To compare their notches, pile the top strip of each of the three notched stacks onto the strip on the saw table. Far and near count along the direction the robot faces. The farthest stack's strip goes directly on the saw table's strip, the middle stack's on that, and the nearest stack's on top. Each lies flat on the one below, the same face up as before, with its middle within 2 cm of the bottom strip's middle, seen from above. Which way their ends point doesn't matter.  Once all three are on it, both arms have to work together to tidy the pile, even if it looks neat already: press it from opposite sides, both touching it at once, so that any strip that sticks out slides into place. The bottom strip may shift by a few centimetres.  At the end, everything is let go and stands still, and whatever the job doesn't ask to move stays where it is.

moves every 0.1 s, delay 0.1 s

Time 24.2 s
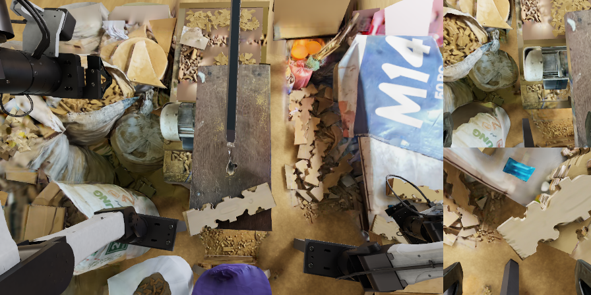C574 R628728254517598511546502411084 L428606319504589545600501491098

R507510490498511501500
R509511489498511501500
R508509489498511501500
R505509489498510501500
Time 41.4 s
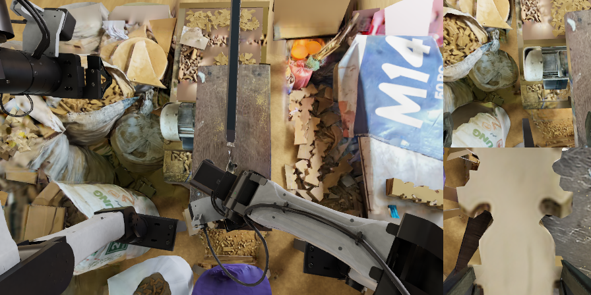C574 R492673262482598493468501595060 L428606319504589545600501491098

hold
R500501499500500500526
R500501499500500500526
R500501499500500500522
hold
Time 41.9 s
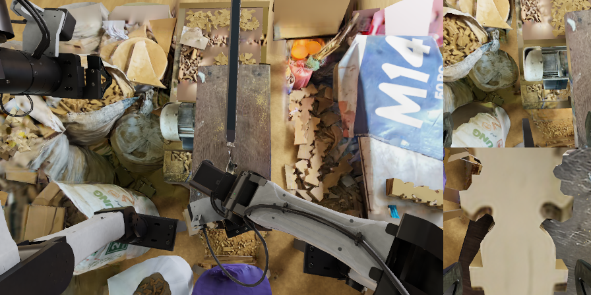C574 R491673262481598492467501594085 L428606319504589545600501491098

R502501501
R502500501
R504491501500502499500
R506482501500503499500
R520473503501511499500
R531463507502518500500
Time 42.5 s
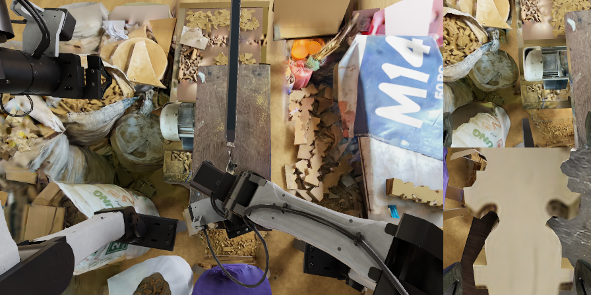C574 R493673261483598491468503595085 L428606319504589545600501491098

R540467510503524501500
R549482512501526498500
R544496508500522496500
R542503509500521496500
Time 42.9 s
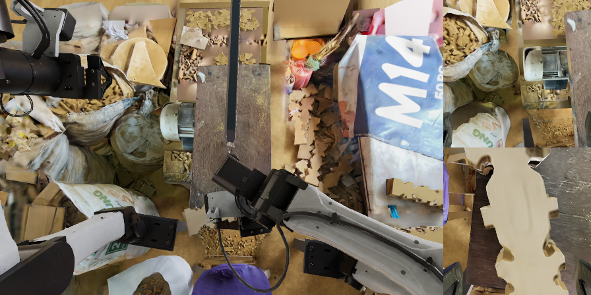C574 R505665264480598496489502599085 L428606319504589545600501491098

R541503510501522498500
R537501511502520499500
R537502512503520499500
R538505513503521499500
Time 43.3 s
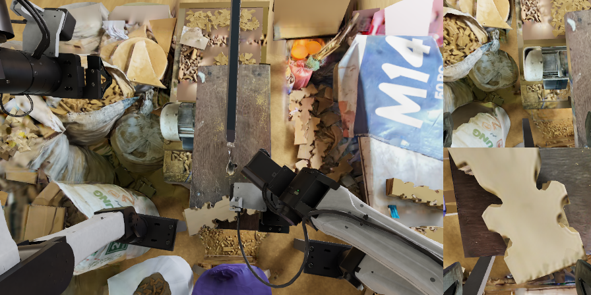C574 R517667266482598499508503600085 L428606319504589545600501491098

R537506512503520499500
R536507513503520499500
R536508514504520500500
R534508514504518500500
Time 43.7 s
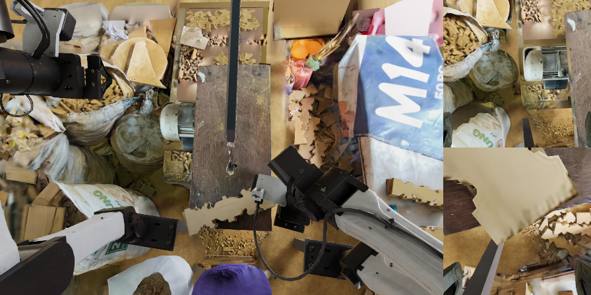C574 R530671268484599501529504596085 L428606319504589545600501491098

R535508514504519500500
R536509514504518500500
R533508514504517499500
R534509512504516499500
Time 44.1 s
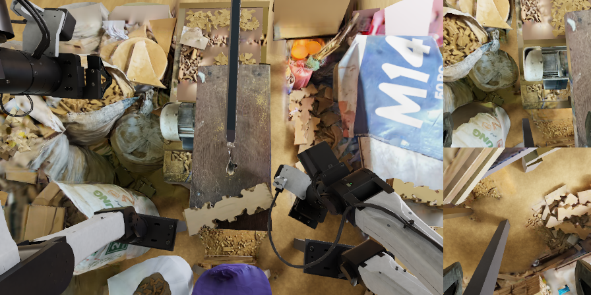C574 R542676270485599504550504586085 L428606319504589545600501491098

R535510513504516499500
R535510513504515499500
R535510512504515499500
R536511511504515498500
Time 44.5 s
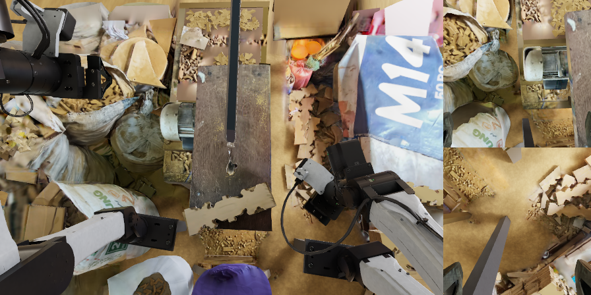C574 R552680272486599506564504577085 L428606319504589545600501491098

R534512509503514498500
R535513507503514498500
R538514507503515498500
R536513506503514498500
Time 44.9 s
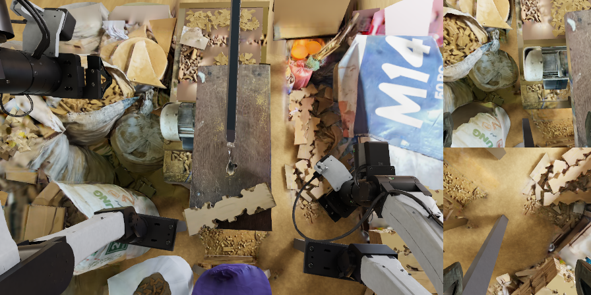C574 R564685273489599509580503561085 L428606319504589545600501491098

R536513503503514498500
R537514501503514498500
R535513500503513498500
R535514497502514498500
